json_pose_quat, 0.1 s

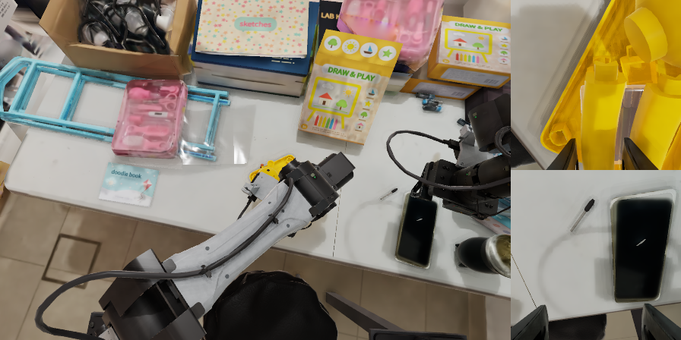R 313 -279 155, 0 1 -100, -32 -95 -1, 61. L 279 -9 48, -1 1 -100, 87 -50 -1, 30. Camera 198 62 659, 28 1 -96, 6 -100 1
{"right": {"position": [0.313, -0.279, 0.155], "rotation": [0.003, -0.987, 0.160, 0.002], "gripper": 0.061}, "left": {"position": [0.279, -0.009, 0.048], "rotation": [0.008, -0.866, -0.501, 0.000], "gripper": 0.030}}

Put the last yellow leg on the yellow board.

{"left": {"position": [0.280, -0.010, 0.051], "gripper": 0.035}}
